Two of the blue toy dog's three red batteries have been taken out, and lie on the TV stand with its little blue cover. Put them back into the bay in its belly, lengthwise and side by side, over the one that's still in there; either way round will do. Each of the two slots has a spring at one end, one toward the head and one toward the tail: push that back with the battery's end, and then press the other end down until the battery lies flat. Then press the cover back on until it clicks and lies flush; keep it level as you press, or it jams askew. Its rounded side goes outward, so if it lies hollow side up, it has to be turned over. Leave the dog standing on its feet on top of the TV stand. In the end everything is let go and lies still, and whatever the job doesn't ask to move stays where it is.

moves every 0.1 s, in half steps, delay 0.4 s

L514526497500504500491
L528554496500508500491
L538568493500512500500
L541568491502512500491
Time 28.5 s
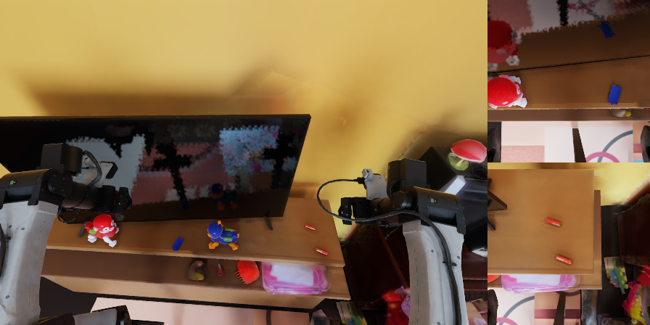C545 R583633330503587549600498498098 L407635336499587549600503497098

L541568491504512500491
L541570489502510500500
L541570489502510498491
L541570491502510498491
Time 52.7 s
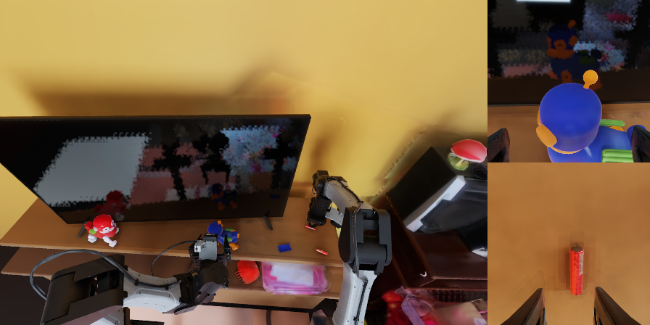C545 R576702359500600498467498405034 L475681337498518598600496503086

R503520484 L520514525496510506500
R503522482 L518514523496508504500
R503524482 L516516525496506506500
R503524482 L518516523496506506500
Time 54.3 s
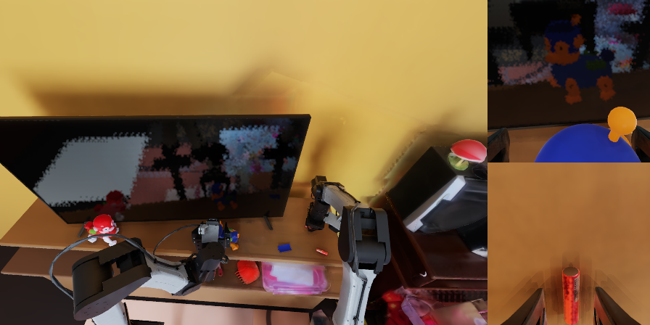C545 R576709357500600497467497406034 L475685348499521598600501501086

hold
hold
hold
R500500500500500500466 L500500500500500500460
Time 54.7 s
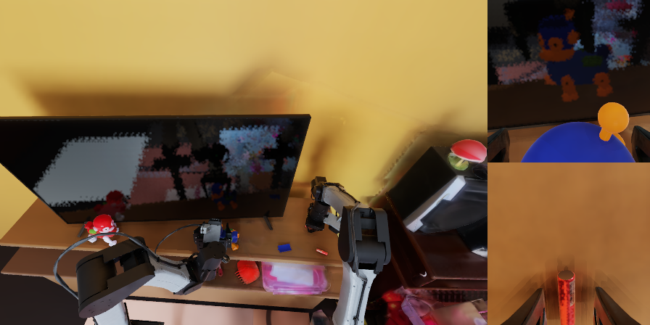C545 R576709357500600497467497406034 L477687349501521598600503498086

R500500500500500500466 L498500500500500500460
R500500500500500500489 L500500500500500500460
R500500500500500500492 L500500500500500500460
R500500500500500500492 L498500500500500500460
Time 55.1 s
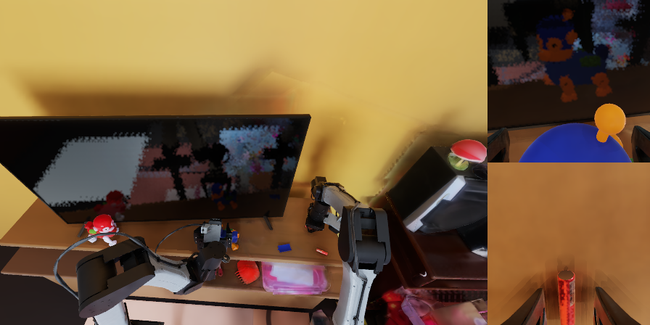C545 R576709357500600497467497406012 L477687349501522598600503498066

R500500500500500500492 L500500500500500500460
hold
hold
hold
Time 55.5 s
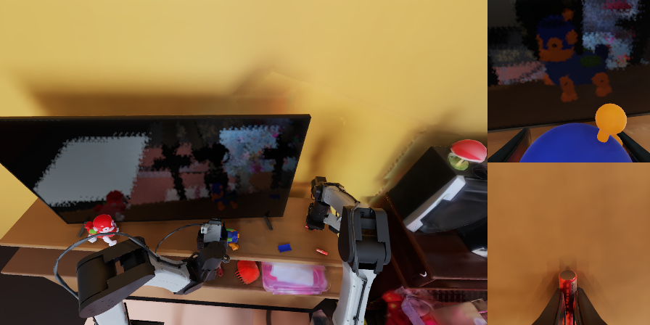C545 R576709357500600497467497406009 L477687349501522598600503498055

hold
R500480498 L499482492496504496490
R500458496 L501462484491508491490
R493440488504496500492 L502460474483516481490
R487422489510494497492 L508460471480522467490
R476408480518486495492 L510466469475522456490
R467410462516480495492 L510478467471522454490
R458422447514474493492 L509488463467520456490
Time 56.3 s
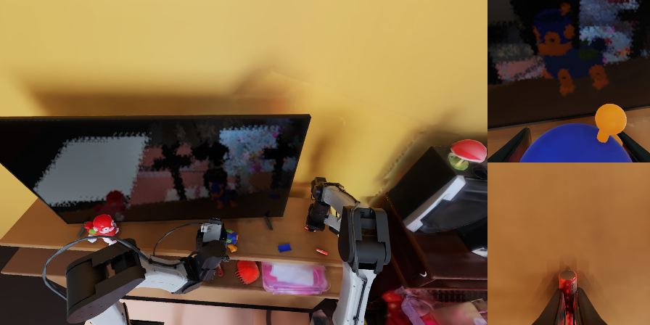C545 R576709354500600493467493406009 L476686347503527596600506495055

R458430441512470493492 L511490463463518457490
R471448458510476493492 L512490471473512464490
R473446458510474493492 L516484473473510462490
R470446450509472491492 L516482471469510462490
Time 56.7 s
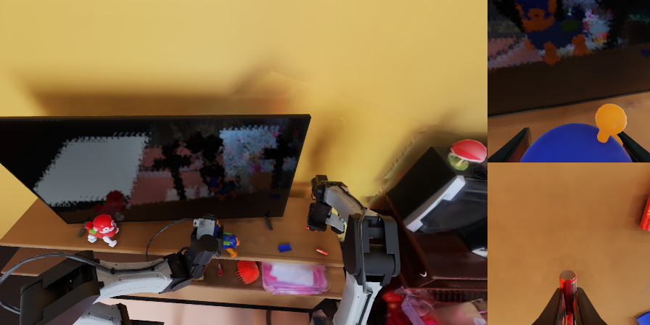C545 R573699350502600498471498404009 L477682343517539590599492485055

R475452458508476493492 L512476479478506468490
R471446460512474495492 L521464482477504464490
R470448452510472493492 L522464478471504462490
R462444443510466493492 L520462476465502458490
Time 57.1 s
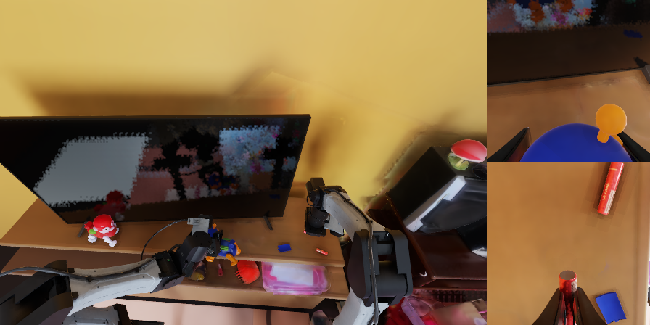C545 R568692342505600501483502401009 L477684338528553580596477482055

R460440447514464493492 L524456476463502455490
R462444453512464493492 L526456474461500455490
R464448452510466493492 L526458472459500457490
R465452458510466493492 L526460472459498457490
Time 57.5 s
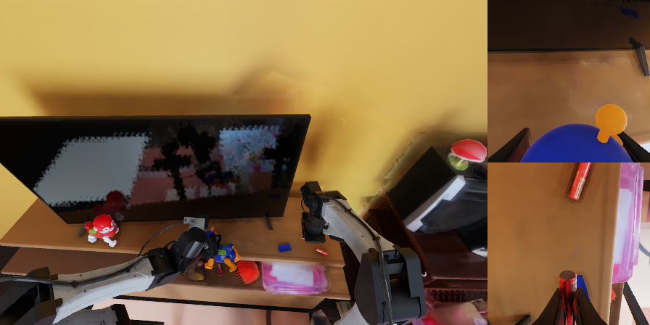C545 R562686334507600505496505400009 L476685334534563570593465485055

R465454458510464493492 L526460472459496457490
R465456462512464495492 L526460472459496459490
R465456464512464495492 L524460472457496459490
R463458467510464495492 L524460474457494461490
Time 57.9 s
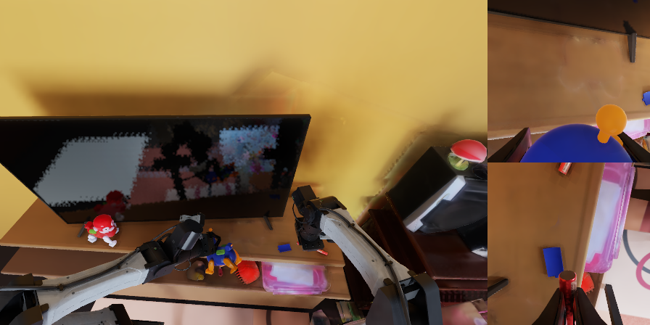C545 R555679327508599510513509401009 L477684330543572555587451497055

R464458469510464495492 L524464474455494461490
R460456475512466497492 L526466474455494463490
R458450479514466497492 L524472472453494465490
R455444485514466499492 L524478472451494467490
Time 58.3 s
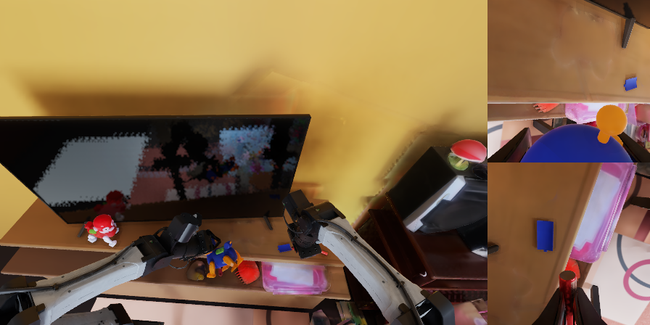C545 R549673321508599515531512406009 L478683326551576540579440513055

R453440487516464501492 L524478474449494468490
R451440490516464501492 L524478474449494468490
R449442488516464501492 L524476474449494468490
R447442490516466501492 L524478474449496468490
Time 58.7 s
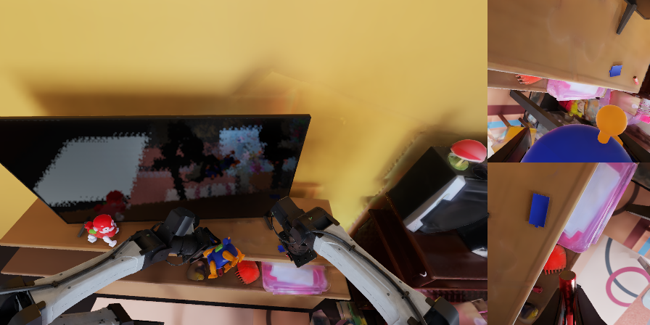C545 R541670315508598518549511414009 L479681322561576523568435533055

R447444490514466501492 L524480476450496470490
R443446492514466501492 L524480478448496470490
R439448494514466499492 L524480478448496470490
R434446499514466499492 L525480482448498470490
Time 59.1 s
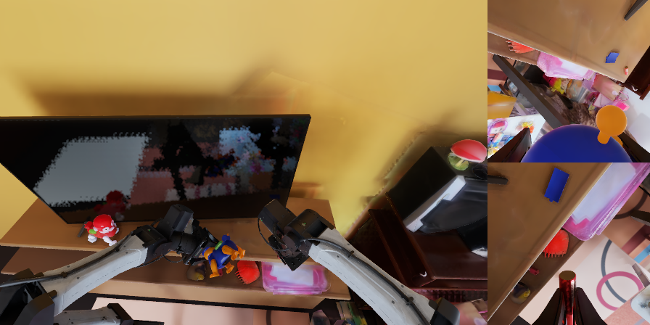C545 R533665313505597523562515423009 L480681320568573510560437549055

R430444505514466499492 L525482484448498470490
R431444515516472499492 L527484486448500470490
R434446523516474499492 L527484486448500470490
R436452529514480499492 L525484486448502470490
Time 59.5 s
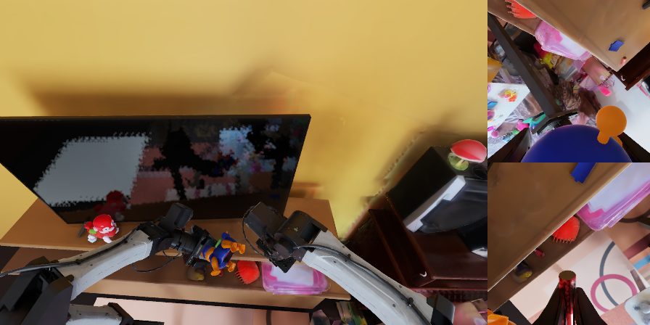C545 R522658312500596529576519437009 L482683317576565494550448569055

R442458530514482499492 L523482486450502472490
R459468521510486499492 L519478489460504477490
R469480516510488499492 L517478489462504477490
R473486516508490501492 L517478491464504477490
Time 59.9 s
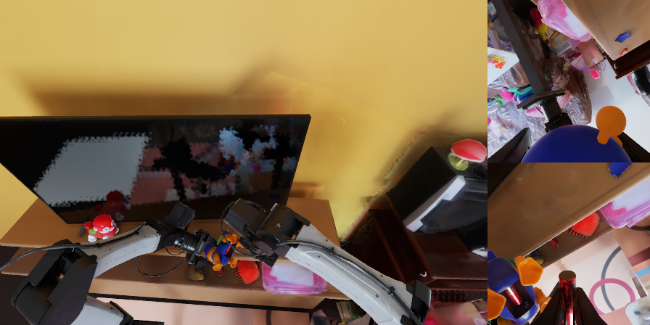C545 R512652314497594533582521447009 L484685317582555483544459580055

R473490516508490499492 L515480491464504479490
R475486514508492501492 L511478489471504484490
R481488511508494503492 L509478491475506484490
R483488509508494505492 L510476493477506484490
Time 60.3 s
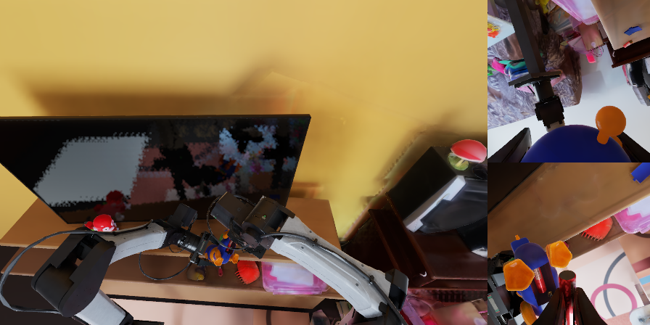C545 R505651318498593535585520452009 L487686317586543473541472587055

R484494507506494504492 L510480495477506486490
R490500505504494502492 L510480493477504486490
R492506505 L508480493479504486490
R492512503 L507480491477504486490
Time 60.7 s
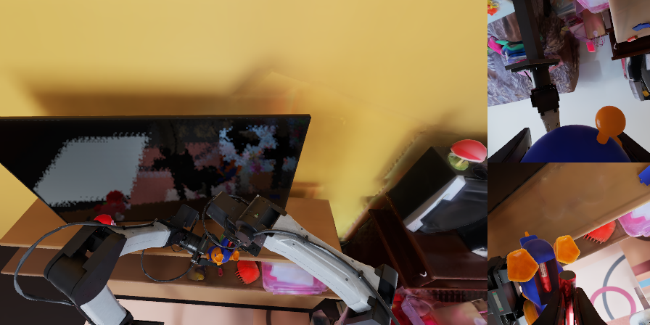C545 R503653320497593536586521453009 L488687316588537468540481589055

R494508502 L505482492479504488490
R498504500 L503482492485504489490
L501480492489504491490
R498496500 L502480494491504493490
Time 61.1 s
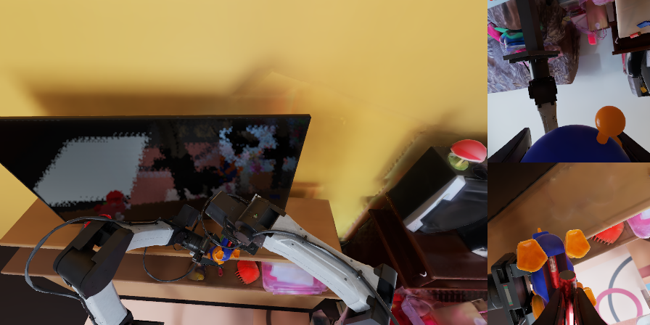C545 R501653322495592538586523454009 L489687316588531465541486590055

R498494500 L502482494491504493490
R498494500 L504480496493504492490
R498494500 L504484496495502492490
R498494500 L502490496498502494490
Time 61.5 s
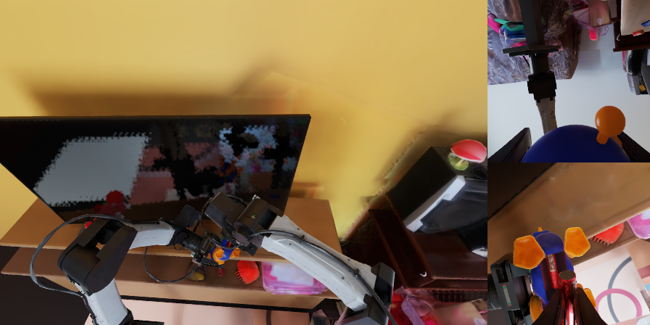C545 R501655322496593538586523454009 L489687316589528464541490591055

R498494500 L500494496
R498494500 L500498494
R498496500
R498496500
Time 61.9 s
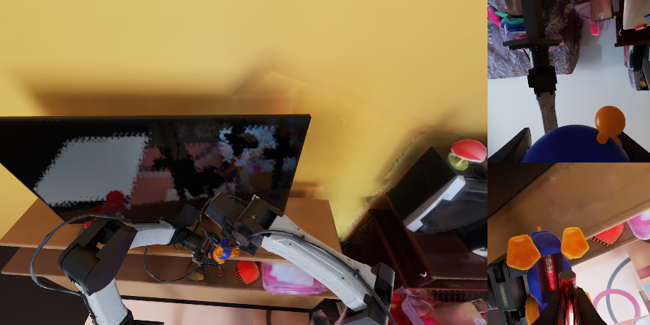C545 R500655322496592538587522455009 L489685316589525462541490591055

R498496498
R500496498
R500496498
hold
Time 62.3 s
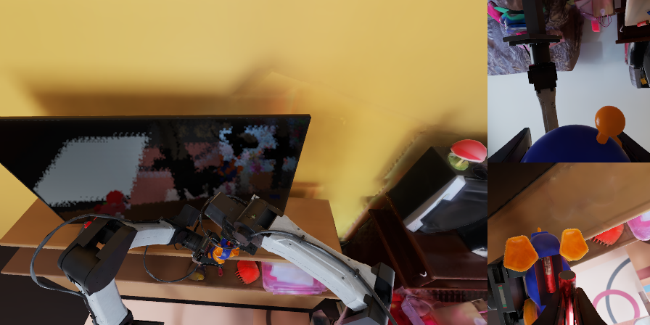C545 R500654322496592538587522456009 L489684315589523461542491590055

hold
R494512504502500502492
R489526509504500504492
R494530504
R500532500500498500492
R498528502
R500528500502498500492
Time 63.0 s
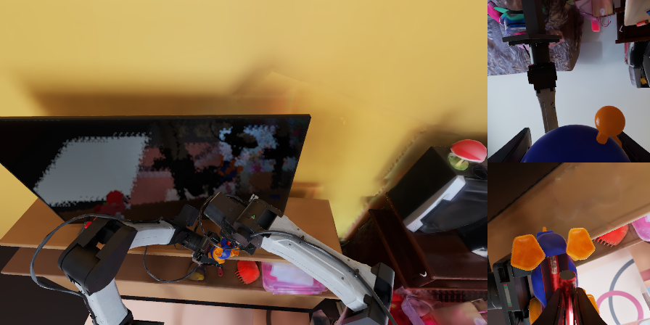C545 R499655323493591540586525456009 L489684315589523462541490590055

R502520500
R506514498
R506510498
R504514498
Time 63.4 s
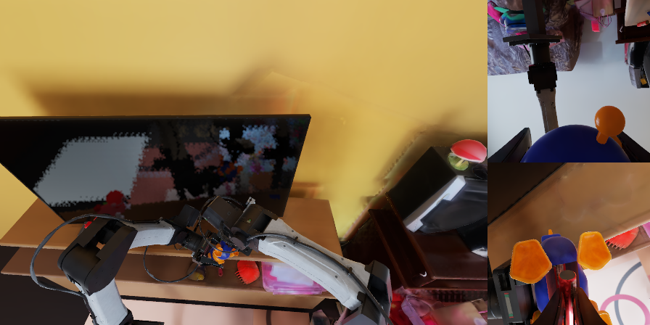C545 R497660324492591541586527457009 L489684315589523461541491591055

R502516500
R502518500
R504516498
R506516496
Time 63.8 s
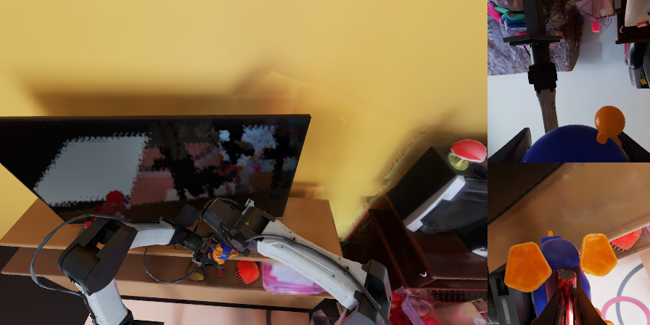C545 R496662325491590542586528458009 L489685315589524462541491591055

R506514496
R506512496
R506512496
R506512498
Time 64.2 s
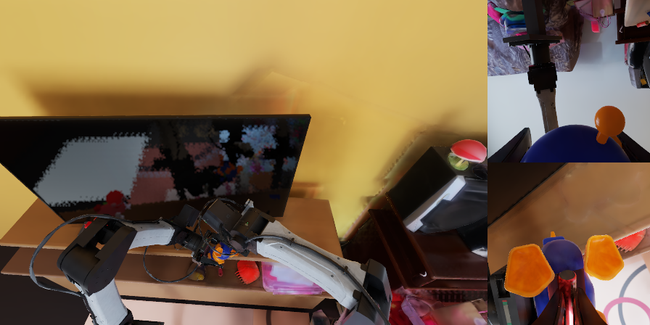C545 R495663325491590542586529458009 L489684315589524462541491591055

R504508498
R502504498
hold
hold
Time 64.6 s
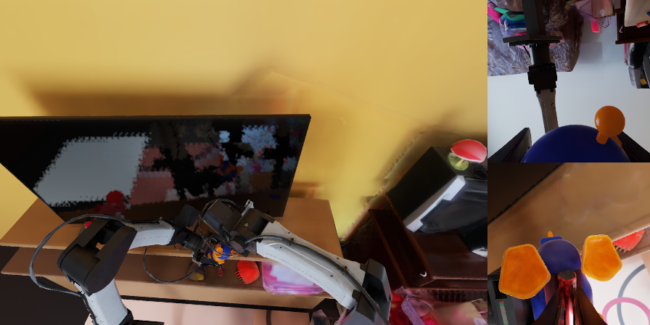C545 R496664325491590542586528458009 L489684315589524462541491591055

hold
hold
R504504500
R506510500
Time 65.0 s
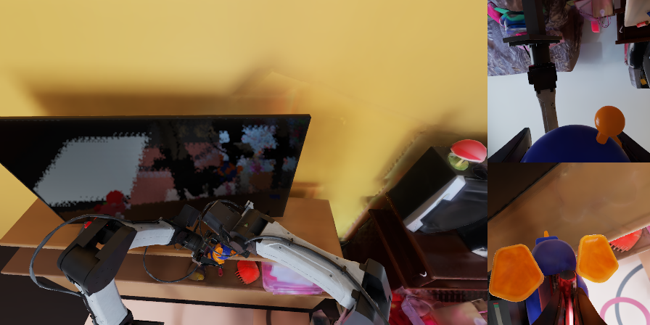C545 R496664325492591542587527458009 L489684315589524462541491591055

R504506500
hold
R498494496500498504492 L500496500
R493494492 L500496500
R491494489500496504492 L500496500
R487494485500494504492
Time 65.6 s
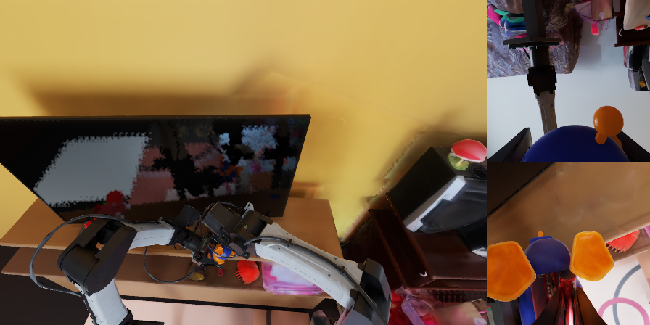C545 R496666325493591541587526458009 L489685315589525462541491591055

R485494481498494504492
R484496477498492504492
R484496477496494504492
R486498479494494504492
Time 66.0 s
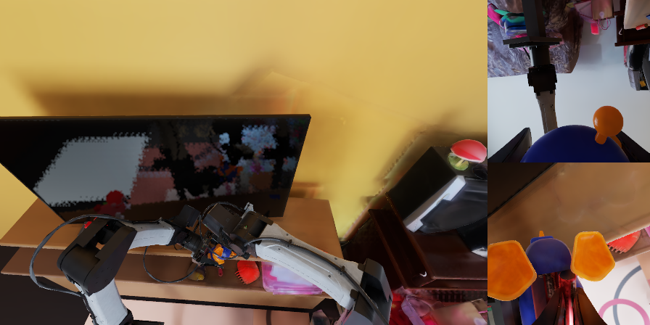C545 R496666325493590543587527459009 L489685315589524462541491591055

R487500481492494507492
R487500481492494507492
R487500481492494507492
R487500481492494507492
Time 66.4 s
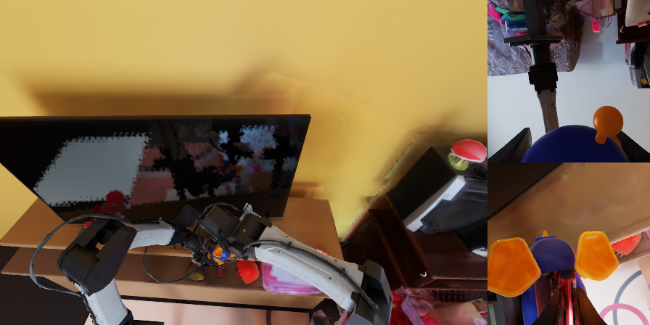C545 R496665324493589545588527460009 L489685315589524461542490590055

R489500483492496505492
R489500483492496505492
R489502485492496505492 L502502504
R489500485492496505492 L502500504
R489502485494496504492 L502502504
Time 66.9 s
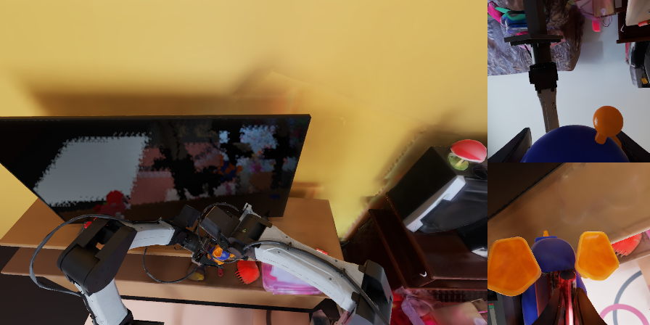C545 R496665324493589545588527461009 L489684315589523461542490590055

R489502485494496504492 L502502504
R491502487494496504492 L500502504
R491504487494496502492 L500502504
R491504489494496502492 L500502506
R491504489494496502492 L500504506
R491504489494496502492 L500504506
R491504489494496502492 L500504506
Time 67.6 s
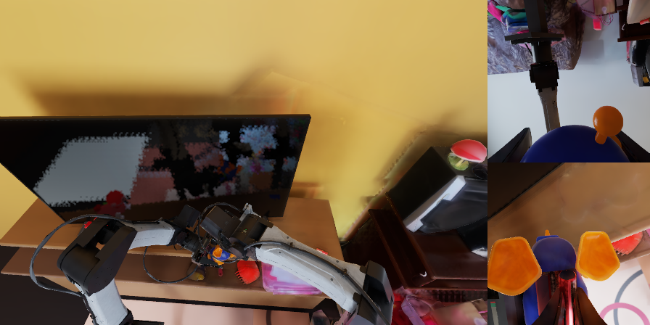C545 R495665324492589545588527461009 L489684314589523461542490590055

R491504489494496502492 L500502506
R491504489494496502492 L500504506
R491504489494496502492 L500504506
R491504489494496502492 L500504506
R496502494494498502492 L500502506
R500500500494500502492 L500504506
R504500506494502502492 L500504506
R507498512496504504492 L500504506
R505496512496504504492 L500502506
R507496510 L500502506
R509488507 L500502506
R509478507 L500502504
R509470507 L500502504
R509464511504506500492
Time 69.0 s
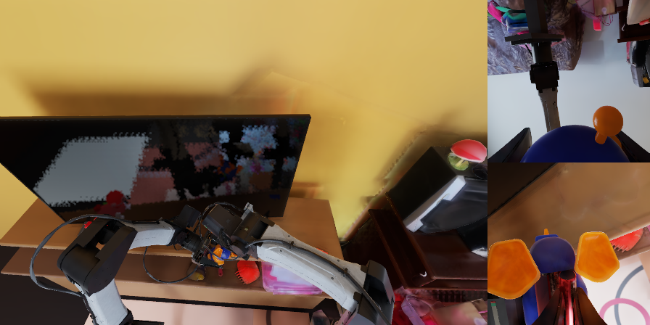C545 R496665324491590542587528460009 L489684314589523461542490590055

R507470514506506502492
R507476520508506501492
R510482521508506499492
R521482535514512495492 L498498496
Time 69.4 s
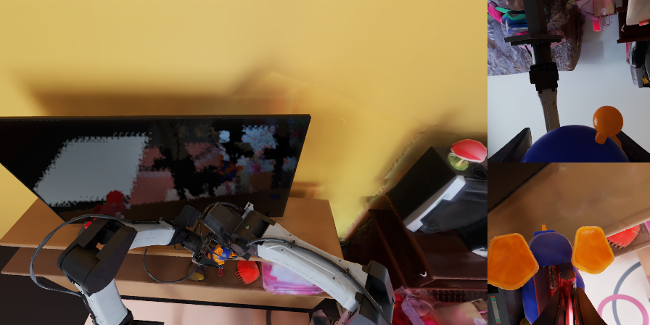C545 R496664322491591540587526459009 L489684315589524461542490590055

R527478544520514493492 L497498492
R530478550521514492492 L497498492
R530480548521514492492 L497500492
R527482544519514491492 L497500492
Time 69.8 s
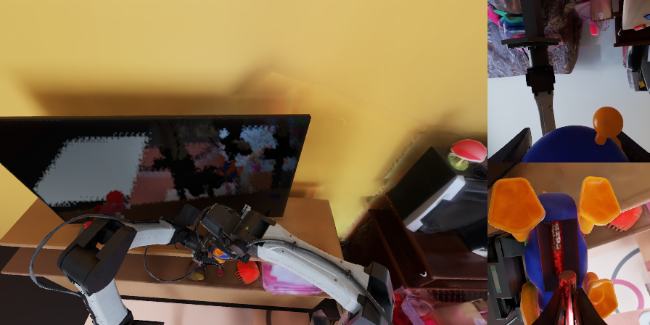C545 R493663318486593533588527461009 L489685316589525462541491591055

R523484538518512493492 L498500494
R518490529516508493492 L498502494
R515498517510506493492 L498504496
R511500511506504496492 L500504496
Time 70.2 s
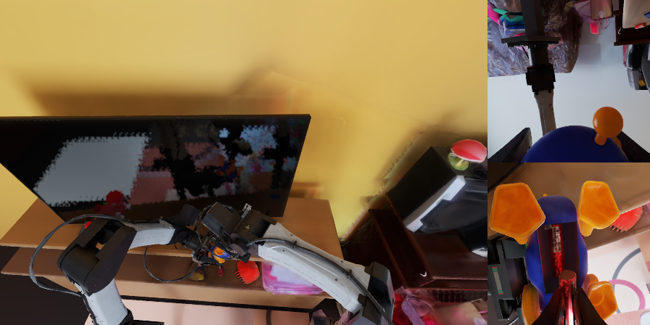C545 R494662319486593534588528460009 L489684316589524462541491591055

R506502506 L500504496
R502502502 L500504496
L500504496
R500504498 L500504496
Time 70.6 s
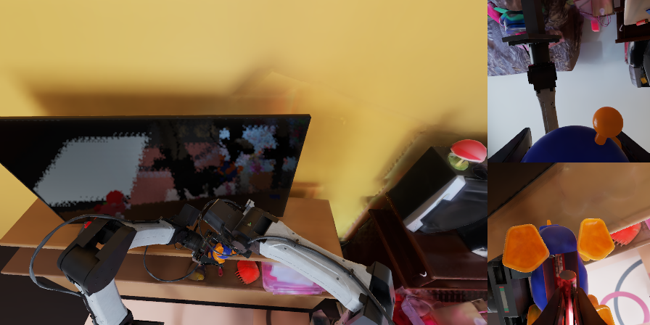C545 R496661323490591540587528459009 L489684316589524462542490590055

R500504498 L500504496
R500504498
R500504498
R500504498
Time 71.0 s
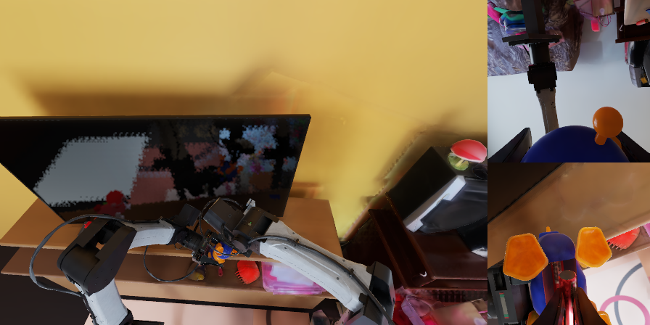C545 R497660324491590542587528458009 L489684315589524462542490590054

R500504498
R500504498
R500504498
R500510498
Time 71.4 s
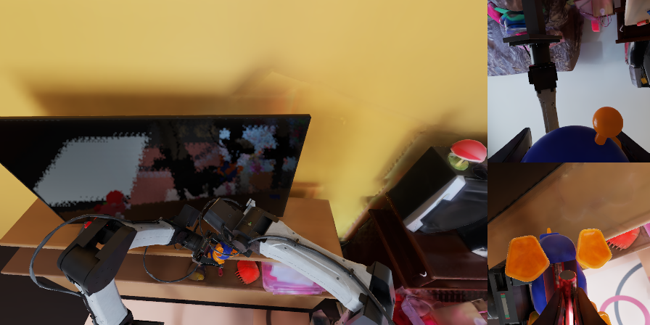C545 R497660324491590542587528458009 L489684315589524462542490590054

R498516500
R500518502
R500518502498498502492
R500514502
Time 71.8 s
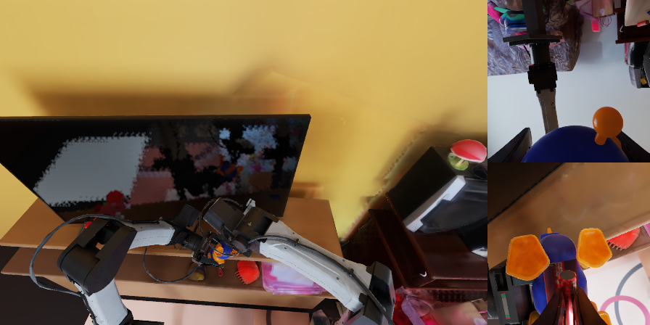C545 R497661324491590542587528458009 L489684315589524462541491591054

R500512500
R498510500496498502492
R500508500
R500506498
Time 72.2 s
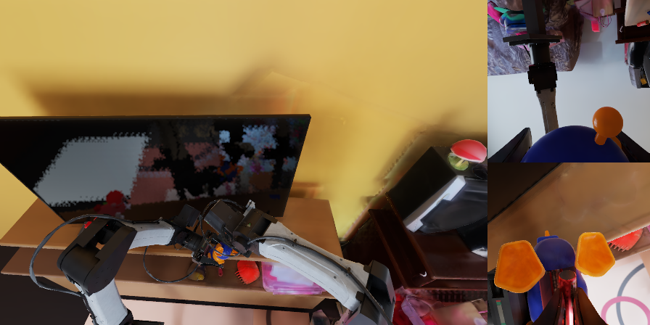C545 R497664325491591541586528458009 L489684315589524462541491591054

R498504498
R498502496
hold
hold
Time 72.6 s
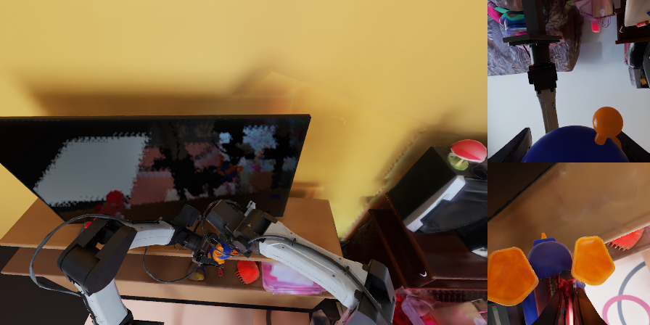C545 R497665325490591541585529457009 L489684315589524462541491591054

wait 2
R500502498
R496502496500496500492
R493502492
R489500489500494500492
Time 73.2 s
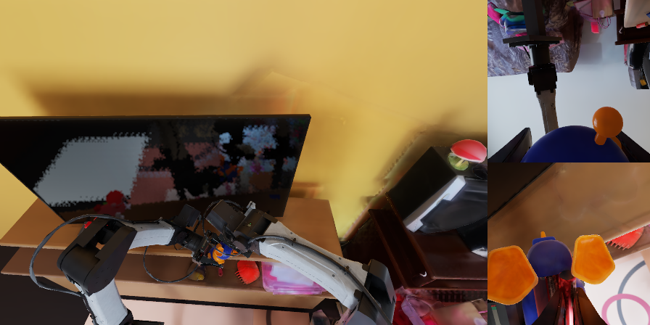C545 R497665325490591540586529457009 L489685315589524462541491591054

R487500487
R485500485500494500492
R483500481500492500492
R485500485500494500492
